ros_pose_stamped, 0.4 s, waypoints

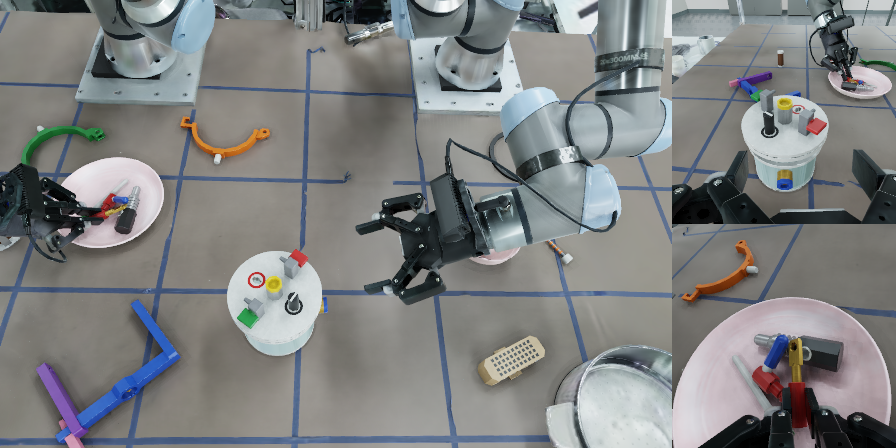R 422 -379 27, -40 59 -71, 91 34 -23, 15. L 580 85 192, 9 -89 -44, -99 -10 1, 88. Camera 876 14 801, -50 5 -86, 1 100 5
right_pose: {position: {x: 0.4216, y: -0.3786, z: 0.0274}, orientation: {x: -0.560, y: -0.734, z: -0.122, w: 0.364}}
right_gripper: {position: 0.0150}
left_pose: {position: {x: 0.5803, y: 0.0846, z: 0.1917}, orientation: {x: 0.632, y: -0.567, z: 0.389, w: 0.357}}
left_gripper: {position: 0.0876}

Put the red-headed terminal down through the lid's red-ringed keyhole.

right_pose: {position: {x: 0.4225, y: -0.3772, z: 0.0631}, orientation: {x: -0.556, y: -0.737, z: -0.127, w: 0.362}}
right_gripper: {position: 0.0000}
